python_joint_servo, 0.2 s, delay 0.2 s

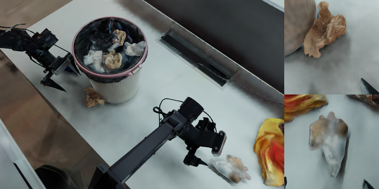R joints 3 144 134 -56 45 68, 575 -385 79, 31 -70 -65, -94 -33 -9, 86. L joints 0 109 67 -30 48 68, 387 183 51, 21 -74 -64, -96 -27 0, 87. Camera 269 -379 866, 32 35 -88, 74 -67 0
right.servo_j([0.048, 2.510, 2.340, -0.983, 0.790, 1.195])
right.gripper.move(0.086)
left.servo_j([0.003, 1.903, 1.172, -0.517, 0.831, 1.187])
left.gripper.move(0.087)

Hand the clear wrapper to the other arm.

right.servo_j([0.024, 2.532, 2.330, -0.929, 0.780, 1.161])
right.gripper.move(0.088)
left.servo_j([-0.039, 1.937, 1.141, -0.415, 0.844, 1.125])
